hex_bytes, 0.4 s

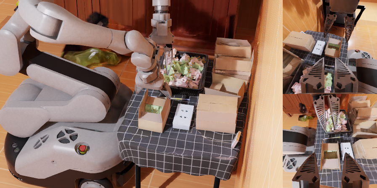R 49 1122 1403, 12 88 45, 96 0 -26, 119. L 83 1108 1530, 1 85 -53, -100 0 -1, 42. Base. Camera 1262, 0 63 78, 100 0 0

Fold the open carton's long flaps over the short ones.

7BE81F8C780B80E7E200D800800800800800800A14800800800
